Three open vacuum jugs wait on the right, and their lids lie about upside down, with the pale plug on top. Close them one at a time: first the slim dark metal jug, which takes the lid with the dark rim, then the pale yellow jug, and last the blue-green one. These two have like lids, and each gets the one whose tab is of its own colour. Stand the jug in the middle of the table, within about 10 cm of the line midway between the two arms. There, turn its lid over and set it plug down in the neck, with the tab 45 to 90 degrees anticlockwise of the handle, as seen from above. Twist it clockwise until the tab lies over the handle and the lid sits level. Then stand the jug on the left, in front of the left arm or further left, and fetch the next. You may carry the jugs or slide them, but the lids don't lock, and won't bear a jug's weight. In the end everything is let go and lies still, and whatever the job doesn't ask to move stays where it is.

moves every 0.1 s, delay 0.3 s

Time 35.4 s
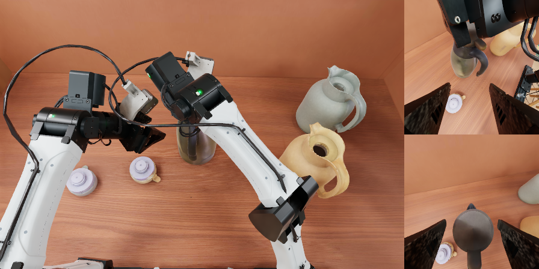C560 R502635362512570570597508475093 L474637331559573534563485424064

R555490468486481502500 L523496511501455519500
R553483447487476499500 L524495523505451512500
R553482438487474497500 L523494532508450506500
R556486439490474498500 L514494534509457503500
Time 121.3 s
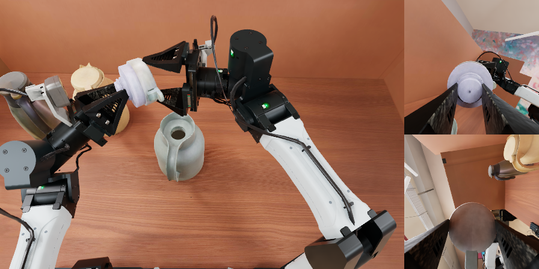C560 R473596336401505511503598482080 L464594329571469563551461423043

R506498503504501498490 L484523491497501506500
R509500506506501496490 L484536493494502512500
R509505508516501489490 L491552501492504520500
R511506512526502484490 L499563508493505527500
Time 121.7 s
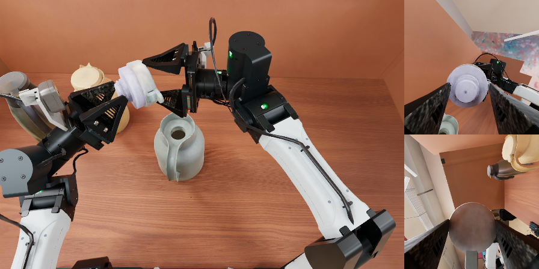C560 R473597336401506511504598481080 L461595326570468563553464423063

R510511515539501477490 L504568510498508533500
R508515517547499471490 L505564511506510536500
R508517518552495467490 L503555510513513538500
R507519518554492465490 L502550509518515539500
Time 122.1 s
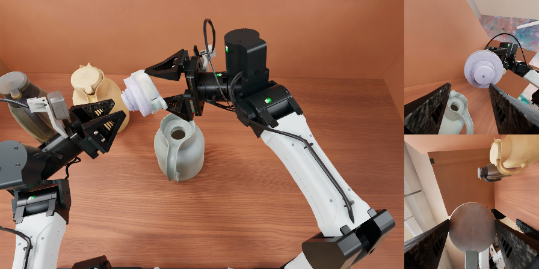C560 R475604336404524512522597488080 L458617329575495566558457431063

R507520516552488462490 L500548509520519539500
R509521516550485460490 L499548510520521538500
R511520519547483459490 L498535510520519532500
R513521519544481458490 L497524509519516526500
